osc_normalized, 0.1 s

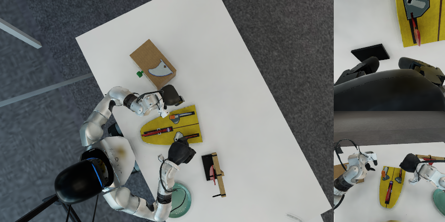R 325 -101 144, 35 -29 -89, 53 85 -7, 31, tips -24 62 122, -24 107 123, -53 48 55. L 341 117 146, -11 -41 -91, 99 -15 -5, 36, tips 26 59 122, 29 110 119, 58 47 55. Camera 298 64 1049, 2 4 -100, 92 -40 0

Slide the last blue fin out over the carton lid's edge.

[0.009, 0.047, -0.041, 0.009, -0.041, 0.096, 0.25, 0.000, 0.000, 0.000, 0.000, 0.000, 0.000, 0.000, 0.000, 0.000, 0.011, 0.070, 0.019, 0.046, 0.010, 0.097, 0.46, -0.002, 0.008, -0.001, 0.000, 0.000, 0.000, 0.000, 0.000, 0.000]
